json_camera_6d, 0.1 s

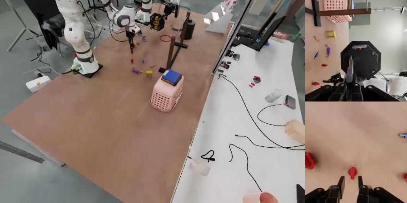R -204 -522 1338, -6 57 82, 25 80 -55, 29. L 98 -780 1279, -42 78 -46, 1 -50 -86, 6. Camera 871, 6 -58 -81
{"right": {"position": [-0.204, -0.522, 1.338], "rotation": [0.967, -0.172, 0.190, 0.249, 0.800, -0.545], "gripper": 0.029}, "left": {"position": [0.098, -0.780, 1.279], "rotation": [0.906, 0.371, -0.201, 0.014, -0.503, -0.864], "gripper": 0.006}}

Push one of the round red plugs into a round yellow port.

{"right": {"position": [-0.202, -0.510, 1.356], "rotation": [0.968, -0.167, 0.186, 0.243, 0.803, -0.545], "gripper": 0.030}, "left": {"position": [0.098, -0.781, 1.279], "rotation": [0.907, 0.371, -0.201, 0.015, -0.504, -0.863], "gripper": 0.000}}
